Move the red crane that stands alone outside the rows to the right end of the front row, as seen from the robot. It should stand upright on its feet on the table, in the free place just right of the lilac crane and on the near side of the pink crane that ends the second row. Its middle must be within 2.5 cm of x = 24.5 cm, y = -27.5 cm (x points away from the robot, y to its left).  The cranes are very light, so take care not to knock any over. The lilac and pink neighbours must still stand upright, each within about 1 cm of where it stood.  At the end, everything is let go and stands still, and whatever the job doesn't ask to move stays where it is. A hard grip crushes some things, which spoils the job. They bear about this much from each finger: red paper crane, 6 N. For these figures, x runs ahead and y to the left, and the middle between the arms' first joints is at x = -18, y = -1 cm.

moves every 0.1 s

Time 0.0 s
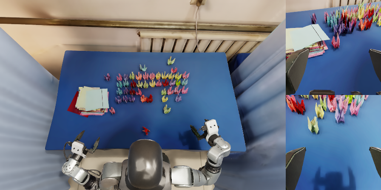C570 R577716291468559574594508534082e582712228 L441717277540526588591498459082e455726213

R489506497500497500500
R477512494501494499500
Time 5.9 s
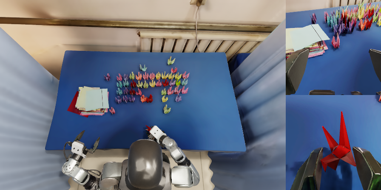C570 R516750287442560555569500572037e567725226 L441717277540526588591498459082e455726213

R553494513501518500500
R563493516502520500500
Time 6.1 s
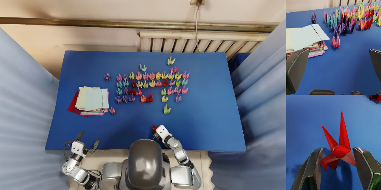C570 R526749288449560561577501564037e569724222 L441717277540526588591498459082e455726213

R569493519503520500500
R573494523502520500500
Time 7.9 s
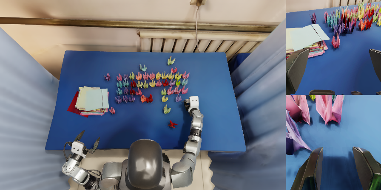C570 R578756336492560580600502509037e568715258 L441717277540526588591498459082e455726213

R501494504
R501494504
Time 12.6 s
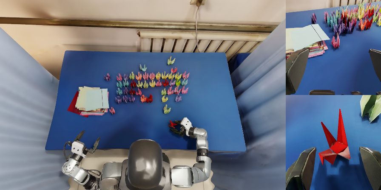C570 R550755294422550539556526579055e578717234 L441717277540526588591497459082e455726213

R492504503
R495502501
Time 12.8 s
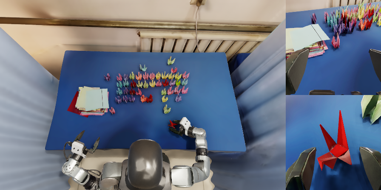C570 R549755295422549539556526579055e577717234 L441717277540526588591497459082e455726213

R497501500
R497501500
R497501500
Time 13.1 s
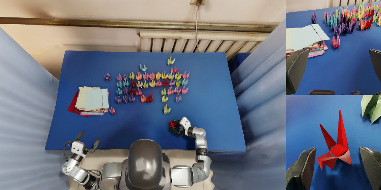C570 R549755295422549539556526579055e577718235 L441717277540526588591497459082e455726213

R497501500
R498501500
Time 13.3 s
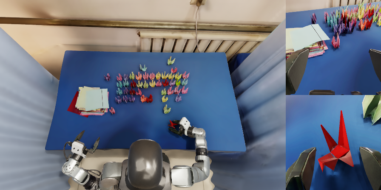C570 R549755294422549538555526579055e577718235 L441717277540526588591497459082e455726213

hold
hold
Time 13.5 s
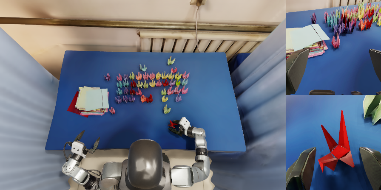C570 R549756294422549538555526580055e577718235 L441717277540526588591497459082e455726213

hold
hold
R499499500500500501481
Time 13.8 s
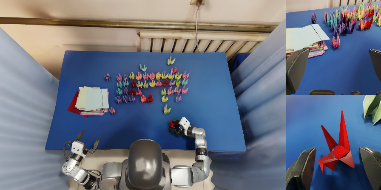C570 R549756295422549538555526580051e577718235 L441717277540526588591497459082e455726213

R499499499500500501481
R499499499500500501489
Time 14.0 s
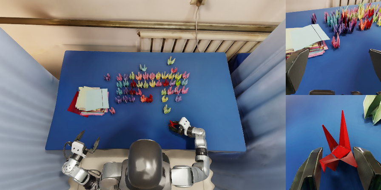C570 R549756294422549538555526580038e577718235 L441717277540526588591497459082e455726213

hold
hold
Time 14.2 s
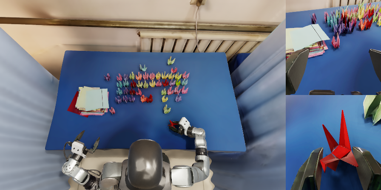C570 R549756294422549538555526580037e577718235 L441717277540526588591497459082e455726213

hold
hold
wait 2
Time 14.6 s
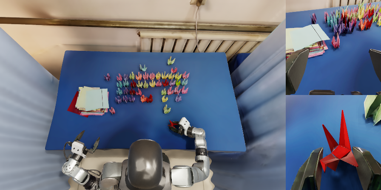C570 R548755294421549538555526580037e577718234 L441717277540526588591497459082e455726213

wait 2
R500500500500500500504
hold
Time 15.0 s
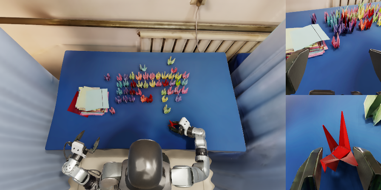C570 R548755294421549538555526580039e577718234 L441717277540526588591497459082e455726213

hold
hold
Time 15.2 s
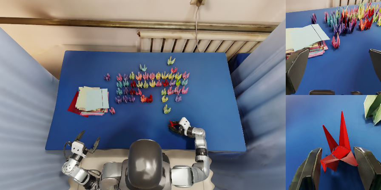C570 R548755294421549538555526580040e577718234 L441717277540526588591497459082e455726213

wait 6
R500500500500500500495
R500500500500500500495
